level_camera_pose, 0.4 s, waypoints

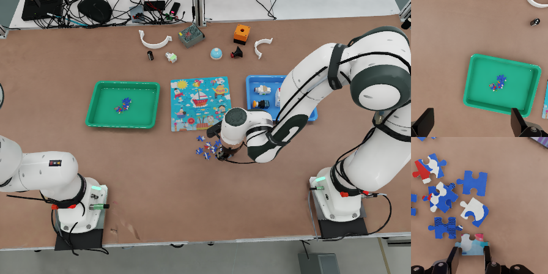R 91 1058 382, 1 100 -1, 82 0 57, 34. L -513 570 743, -4 100 0, 99 4 14, 90. Camera 1076, -1 91 41, 100 1 0
R523765346501600499582500557034 L372643436496600500599504514090

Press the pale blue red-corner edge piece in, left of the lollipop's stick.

R524763344500600500583500555034
